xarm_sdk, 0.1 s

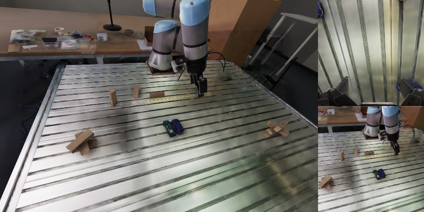R 328 59 84, 4 36 -93, -99 13 0, 88. Camera 688 -270 415, -64 29 -72, 29 95 12
arm.set_servo_cartesian([328.0, 59.5, 83.5, 179.8, 21.4, -97.3])
arm.set_gripper_position(850)

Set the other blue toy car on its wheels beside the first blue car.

arm.set_servo_cartesian([279.3, 109.8, 85.4, 179.7, 9.9, -101.8])
